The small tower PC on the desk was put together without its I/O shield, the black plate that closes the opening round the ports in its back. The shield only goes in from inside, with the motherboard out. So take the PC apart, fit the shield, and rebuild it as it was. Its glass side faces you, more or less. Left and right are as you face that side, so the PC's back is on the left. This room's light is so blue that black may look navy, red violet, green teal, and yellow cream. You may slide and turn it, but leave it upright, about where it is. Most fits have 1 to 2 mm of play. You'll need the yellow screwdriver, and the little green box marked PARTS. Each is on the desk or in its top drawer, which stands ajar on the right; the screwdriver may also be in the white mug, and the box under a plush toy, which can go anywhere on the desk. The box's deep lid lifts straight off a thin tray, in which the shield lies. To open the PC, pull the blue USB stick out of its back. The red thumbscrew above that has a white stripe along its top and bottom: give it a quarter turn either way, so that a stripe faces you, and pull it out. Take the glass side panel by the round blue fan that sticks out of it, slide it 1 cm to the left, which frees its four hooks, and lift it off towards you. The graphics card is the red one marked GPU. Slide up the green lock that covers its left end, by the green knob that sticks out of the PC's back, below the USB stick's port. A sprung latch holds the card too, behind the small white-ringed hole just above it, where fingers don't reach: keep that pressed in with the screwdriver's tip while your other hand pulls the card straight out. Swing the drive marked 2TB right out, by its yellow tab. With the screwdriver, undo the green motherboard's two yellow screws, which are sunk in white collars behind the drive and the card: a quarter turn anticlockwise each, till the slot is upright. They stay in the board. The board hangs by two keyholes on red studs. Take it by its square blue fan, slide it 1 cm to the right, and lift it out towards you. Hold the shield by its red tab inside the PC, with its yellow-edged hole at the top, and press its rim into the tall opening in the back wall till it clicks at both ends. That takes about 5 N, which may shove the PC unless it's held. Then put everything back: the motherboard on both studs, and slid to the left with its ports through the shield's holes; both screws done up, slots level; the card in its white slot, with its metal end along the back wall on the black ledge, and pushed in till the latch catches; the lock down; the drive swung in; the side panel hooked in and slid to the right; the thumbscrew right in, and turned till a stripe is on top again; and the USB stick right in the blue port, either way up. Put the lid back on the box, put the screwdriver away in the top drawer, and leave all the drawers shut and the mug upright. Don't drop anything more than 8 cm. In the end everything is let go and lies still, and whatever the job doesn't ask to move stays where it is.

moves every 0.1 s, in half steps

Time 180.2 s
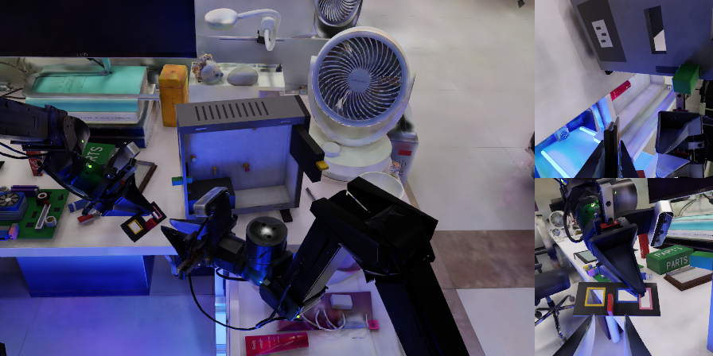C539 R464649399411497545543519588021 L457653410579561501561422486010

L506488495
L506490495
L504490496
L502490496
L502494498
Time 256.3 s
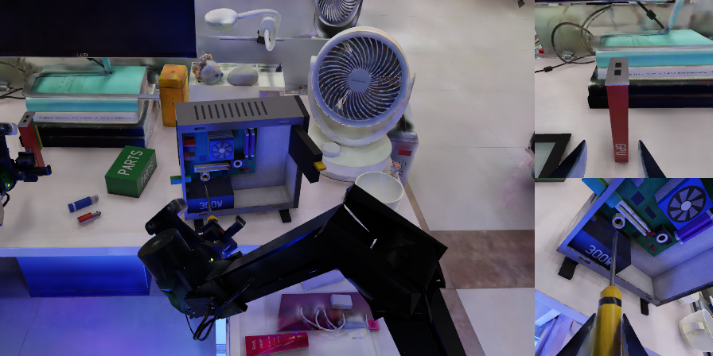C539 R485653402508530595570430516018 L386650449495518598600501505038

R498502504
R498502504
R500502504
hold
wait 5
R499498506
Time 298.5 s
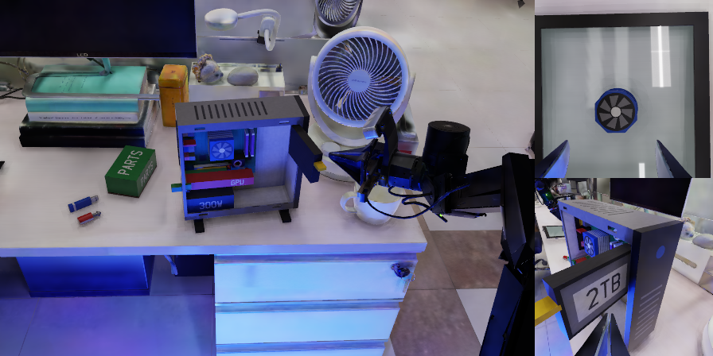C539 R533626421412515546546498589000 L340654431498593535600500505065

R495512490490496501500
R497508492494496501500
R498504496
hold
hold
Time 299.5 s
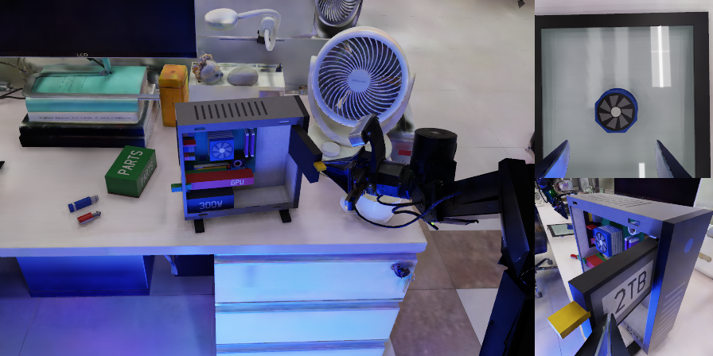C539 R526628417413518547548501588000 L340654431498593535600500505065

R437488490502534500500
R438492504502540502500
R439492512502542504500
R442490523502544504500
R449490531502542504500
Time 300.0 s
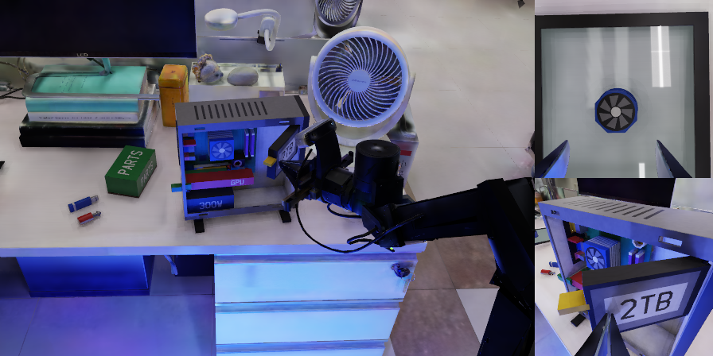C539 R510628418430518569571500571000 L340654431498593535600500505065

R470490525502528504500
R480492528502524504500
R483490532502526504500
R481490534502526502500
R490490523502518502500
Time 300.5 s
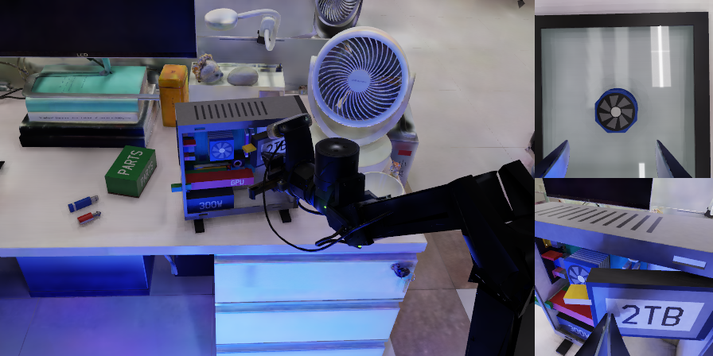C539 R504628424443518580582500558000 L340654431498593535600500505065

R496492520502516502500
R496492520502516502500
R498492520502516502500
R498492518502514504500
R499492514502510504500
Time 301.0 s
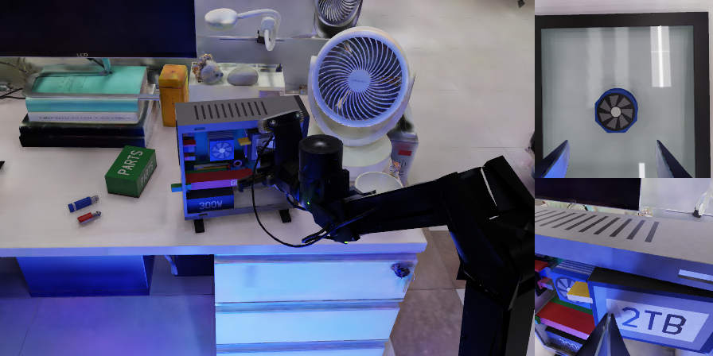C539 R502628427450518585586500551000 L340654431498593535600500505065

R501492514502510502500
R501492516502512502500
R499492516502512502500
R503494512502508504500
R505494506502506504500
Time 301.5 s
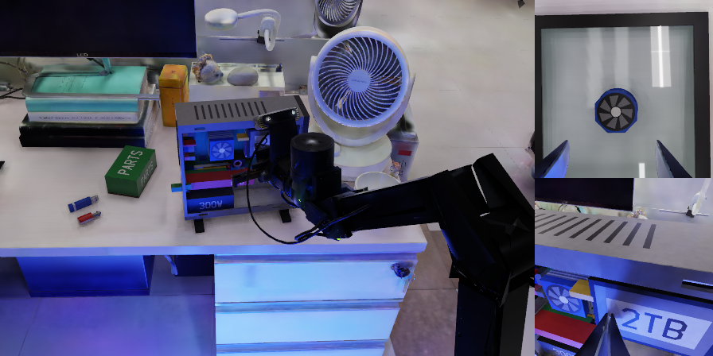C539 R501628429454518587588500547000 L340654431498593535600500505065

R504492504
R504492504
R504492504
R504492504
R504492504
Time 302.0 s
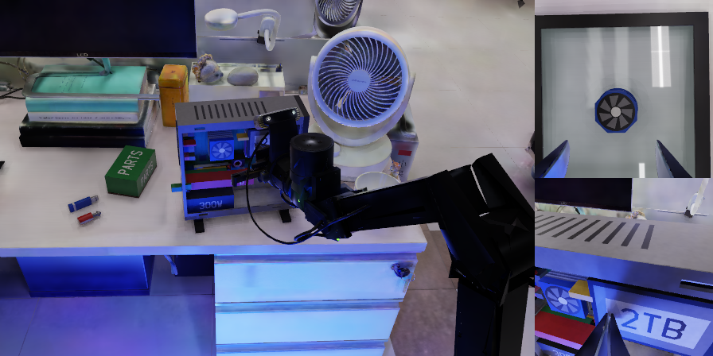C539 R501628430454518587589500546000 L340654431498593535600500505065

R504494504
R504494504
R502494504
R502494504
R502494502
R502494502
R502494502
R520492478 L500510504
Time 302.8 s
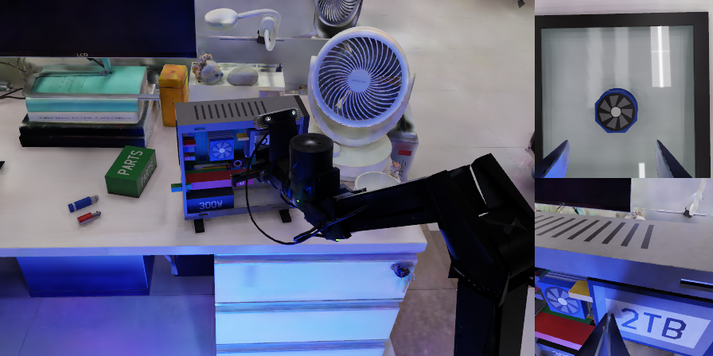C539 R502627429455517588589500545000 L340654431498593536600500505065

R540490456 L501522508
R545494442 L499532512
R550510453496496496500 L499536512
R559520466493494495500 L501536512
R566524476493494495500 L501534512
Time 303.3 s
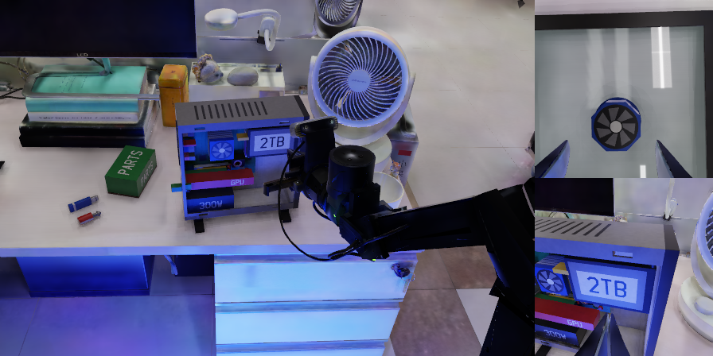C539 R517625422459514590591500542000 L340659434498593536600500504065

R538520480496492496500 L499524508
R536520479496490496500 L499524508500498498500
R548522475494490497500 L499528510
R564522474494494497500 L499532514
R536520479494492497500 L501522510
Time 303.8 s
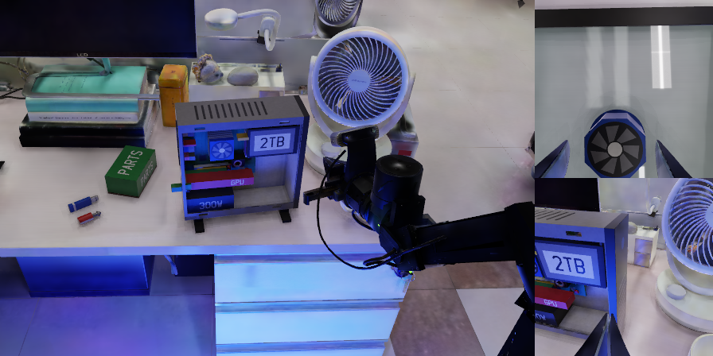C539 R532626419459515590591500542000 L339665436499593536600500505065

R534520479496492496500 L501510506502500500484
R548522475494492499500 L500502502502500500484
R564524474494492499500 L502502502500500498491
R534520479494490499500
R532522477494490497500
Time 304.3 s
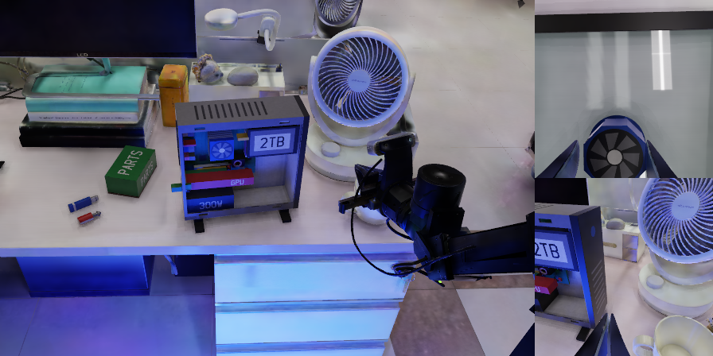C539 R545627416458514590591499542000 L339665436498593537600500505050

R546522474494492497500 L504506498
R564524474494494499500 L504506498
R534524479494492499500 L502504498
R503520484494490501500 L502502500500500500460
R487516487494490501500 L502500500500500500460
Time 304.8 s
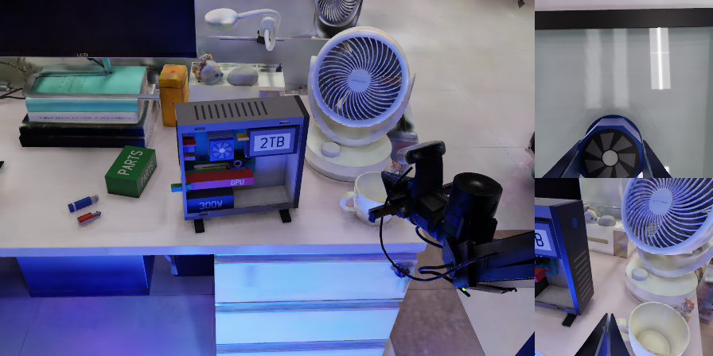C539 R556628413458514590591498542000 L340666436499593536600499505044

R489516489492492501500 L498500500500500500460
R489518489492492501500 L498500500500500500460
R489518489492494501500 L500500500500500500460
R489518491492494501500
R491516493492496499500
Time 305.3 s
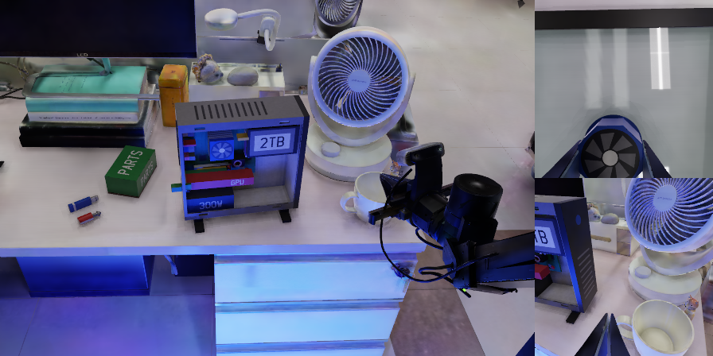C539 R555629412457516589590500544000 L340666436499593536600499505044

R493510495
R496504496
L502470500
L504440498
L527436487509504507490
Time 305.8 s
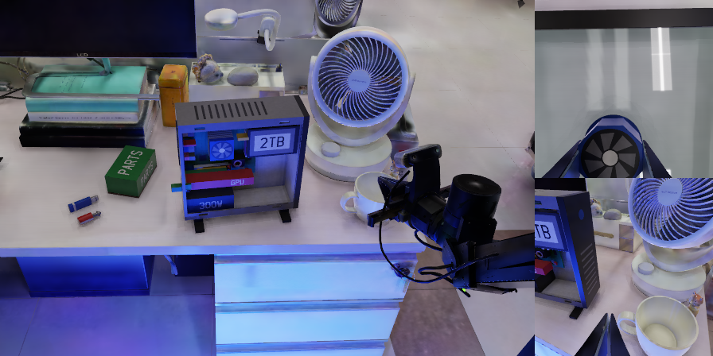C539 R554630412456518588589500545000 L341662435500594535600498505044

L548448479515508513490
L555452485520510516490
L550448495524512520490
L551452491526512522490
L555456485524514522490
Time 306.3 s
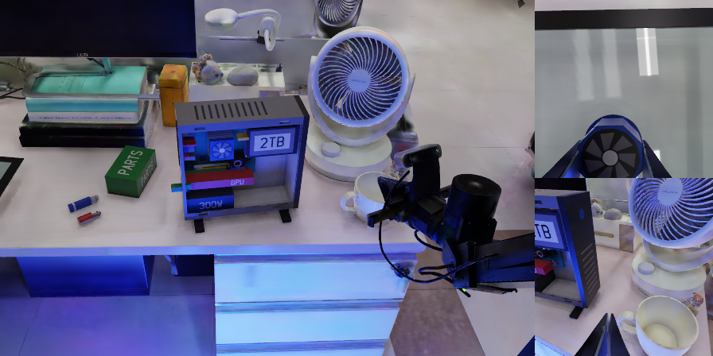C539 R554630412456518588589500545000 L357656427496590544600506498044

L532464497520510516490
L532462499520510518490
L543462490522510520490
L557456483524514520490
L536460499522510516490
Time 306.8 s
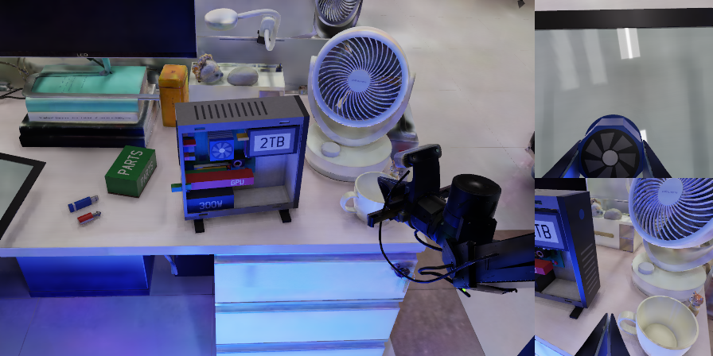C539 R554630412456518588589500545000 L369652421491584554598516490044

L534462497522510516490
L545462488522512518490
L559456483522514522490
L536460499520510518490
L534462497520510518490
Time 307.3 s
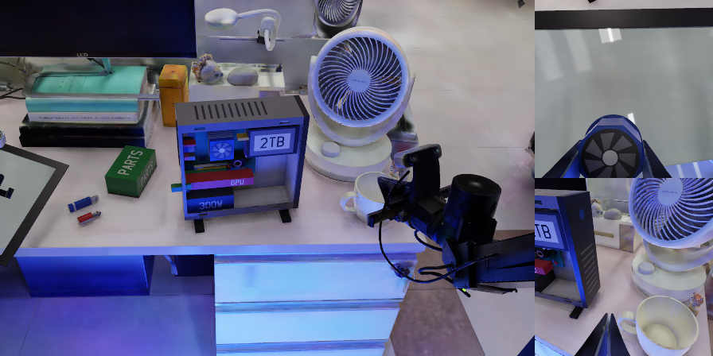C539 R554630412456518588589500545000 L381648416489577563595527484044

L543464490522510520490
L559460485524514522490
L536464497522510516490
L534464497520508516490
L545466492522510520490
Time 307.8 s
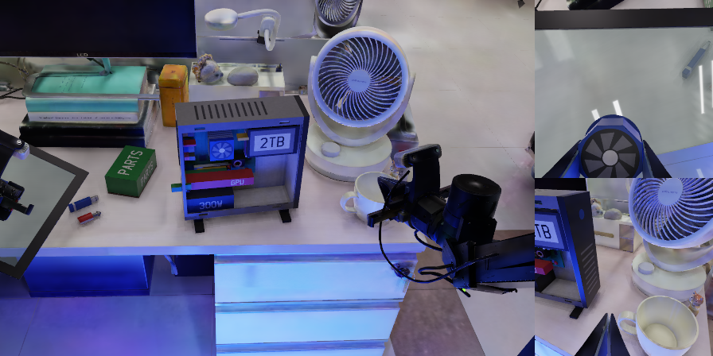C539 R554630412456518588589500545000 L393644410487568572590538479044

L563464486524514522490
L534468497520508516490
L534466499522506516490
L548468494524508520490
L565468490524514520490
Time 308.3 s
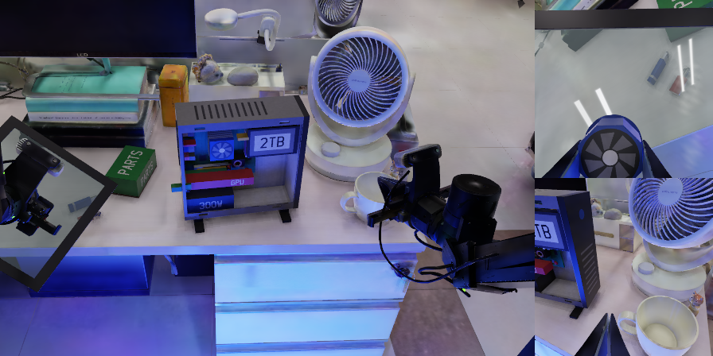C539 R554630412456518588589500545000 L407643405488559580582551475044

L562468492526512522490
L562468492526512522490
L560470492526510522490
L560470494526510520490
L562474496528508520490
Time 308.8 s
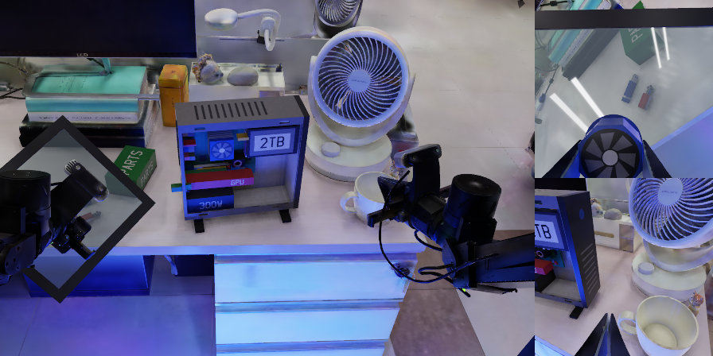C539 R554630412456518588589500545000 L424642401492547588569566471044

L562474496528508520490
L562474500526508520490
L564476502526508518490
L562478500526508516490
L564478502526508516490
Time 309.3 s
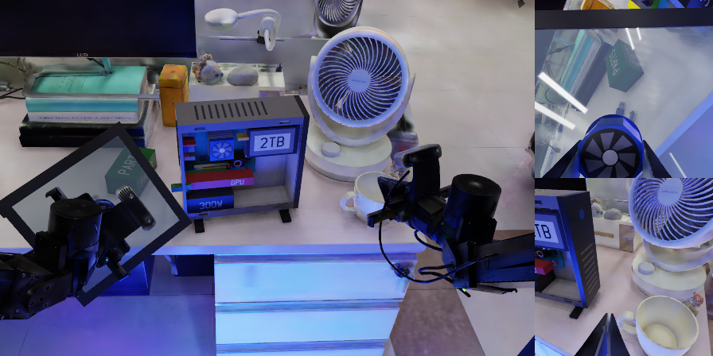C539 R554630412456518588589500545000 L441644398497535593553580471044

L567478506526508516490
L567480506525508514490
L567480506525506514490
L569478508525506514490
L569476510525508514490
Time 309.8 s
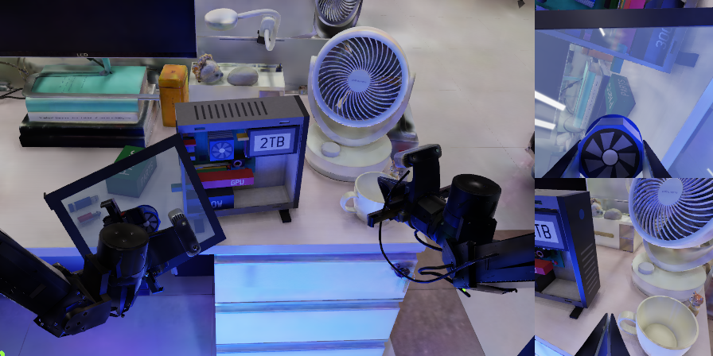C539 R554630412456518588589500545000 L459646398504524597535591476044

L572474513525508512490
L572474515523508512490
L572476513523508512490
L572476515521510514490
L572474515521510514490
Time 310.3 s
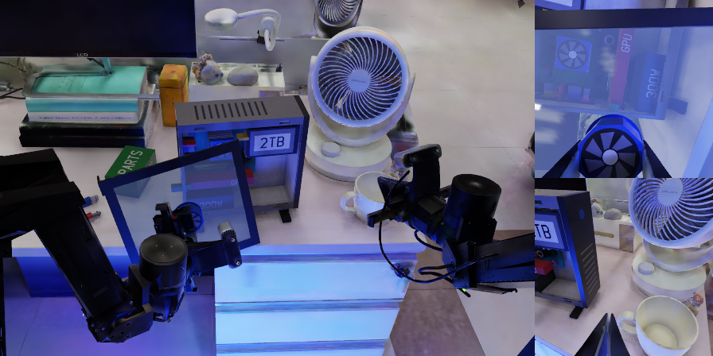C539 R554630412456518588589500545000 L477646401512513598518597485044

L574474517519510514490
L547476512515506507490
L547474514515506507490
L558472517517508510490
L574470519517512512490
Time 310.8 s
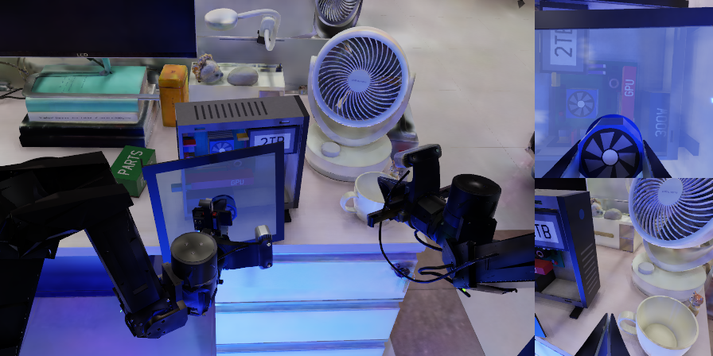C539 R554630412456518588589500545000 L491644405518506598505600493044

L551474511513508507490
L531476529510504503490
L518480545508502503490
L511482537508502501490
L505484532506502497490
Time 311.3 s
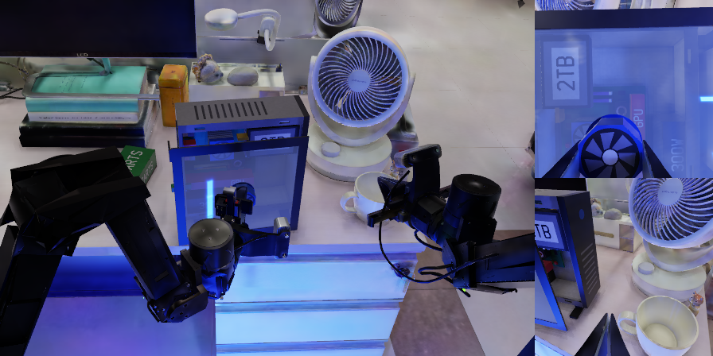C539 R554630412456518588589500545000 L497643411522503597499600497044

L501484530506500495490
L499482532506500495490
L498484520506498495490
L500484518504500496490
L502482518505500493490
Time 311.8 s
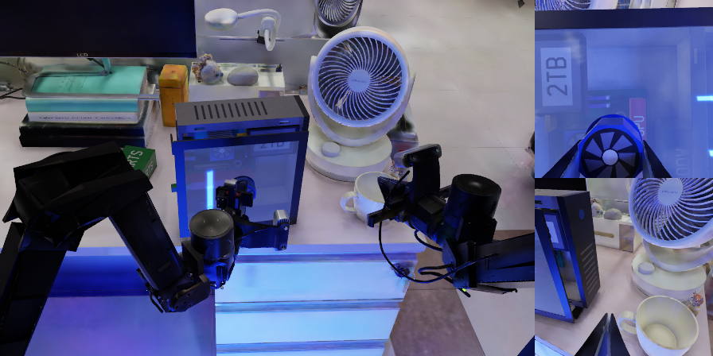C539 R554630412456518588589500545000 L497643417523503597498600497044

L500482518505500493490
L498482518505500493490
L500480518505500493490
L500480518505500493490
L499482512505498493490
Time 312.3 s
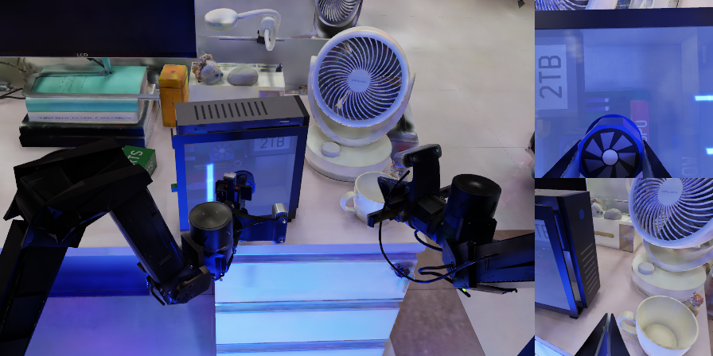C539 R554630412456518588589500545000 L497643420523503597498600497044

L501482508505498493490
L500482504505498493490
L500482504505500493490
L500482502505500493490
L500480502505500493490
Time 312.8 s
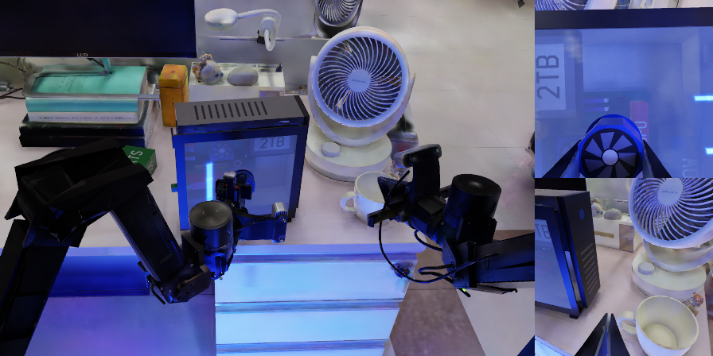C539 R554630412456518588589500545000 L497643421523503597498600498044

L500482502505498493490
L500486502
L498492502
hold
hold
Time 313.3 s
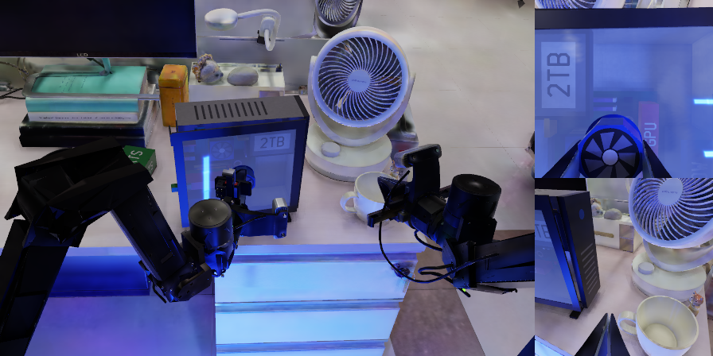C539 R554630412456518588589500545000 L497641421522500598501600500044

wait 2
L498500502498502504490
L496500504499506506490
L499500506499506506490
L497498508
L499498508
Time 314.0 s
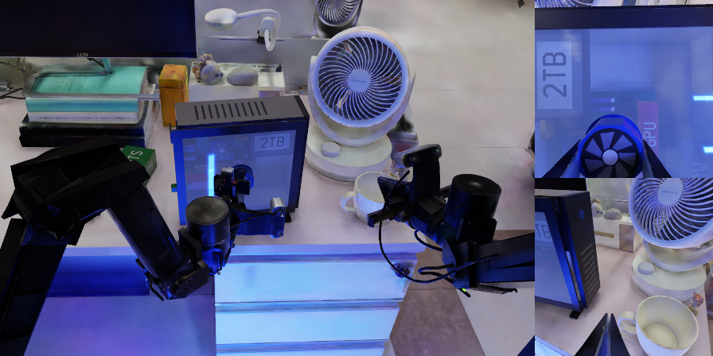C539 R554630412456518588589500545000 L496641422524501597499600499044

L499498508
L497498510
L499500510
L501500506
hold
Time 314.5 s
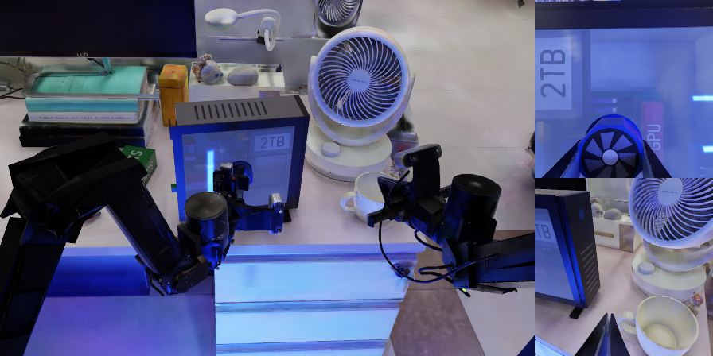C539 R554630412456518588589500545000 L496641424524501597499600499044

hold
hold
L502502502
L504502502
L510502501
L512502501
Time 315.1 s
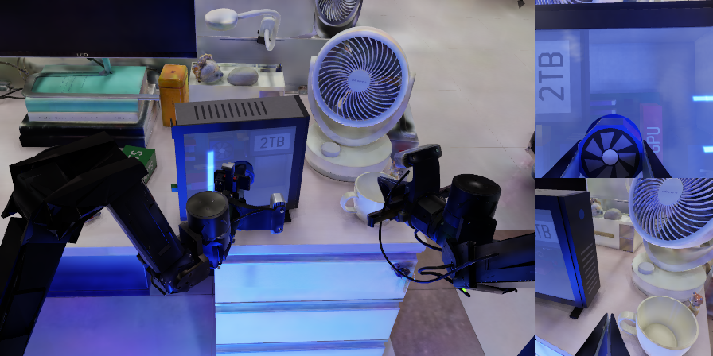C539 R554630412456518588589500545000 L497641424524501597499600499044

L514500501
L514500501
L508500501
L504502500
hold
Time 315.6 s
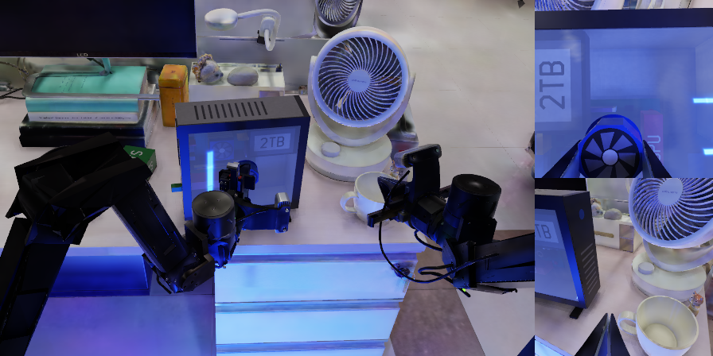C539 R554630412456518588589500545000 L498641425524501597499600499044

hold
hold
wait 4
L498502498
L494502497
L490502497
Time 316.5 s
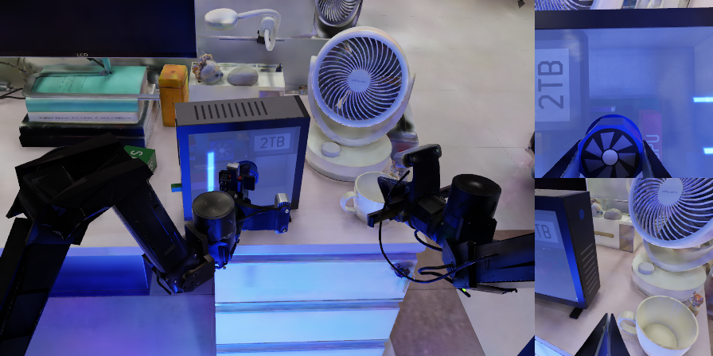C539 R554630412456518588589500545000 L498641425524501597499600499044

L487500495
L484500496
L484500496500498500490
L488500497
L490500497
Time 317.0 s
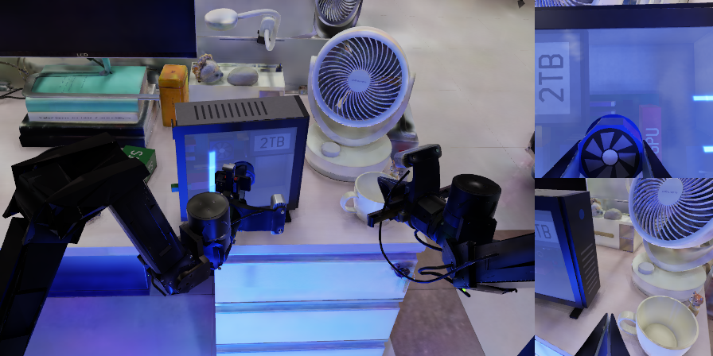C539 R554630412456518588589500545000 L497641424525501597499600499044

L493500495
L495500490
L497500486
L497500486
L499500486
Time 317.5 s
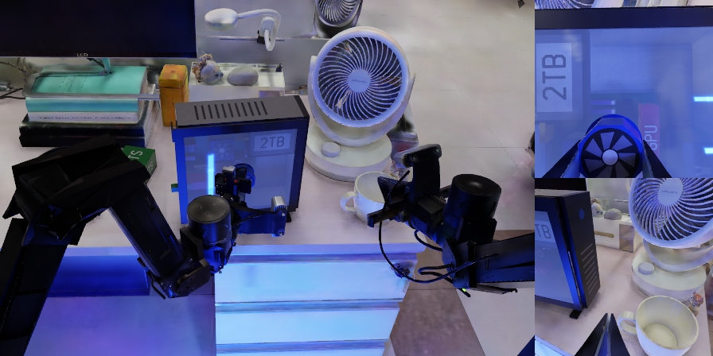C539 R554630412456518588589500545000 L497641422524501597499600499044

L499500486
L497498490
L492494497
L490492499
L490492499
L490492501
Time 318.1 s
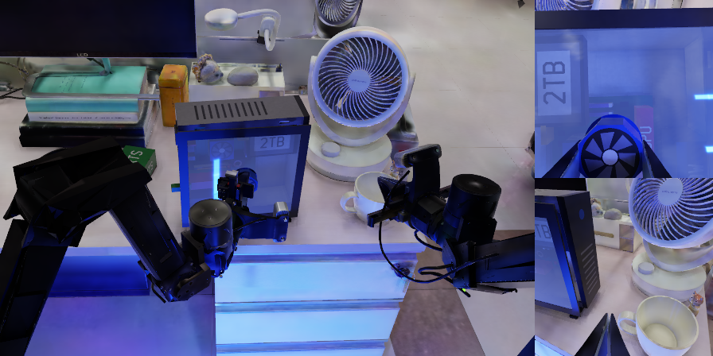C539 R554630412456518588589500545000 L498642421525502597498600499044

L490492501
L492494501
L494496501
L496496500
L498496500
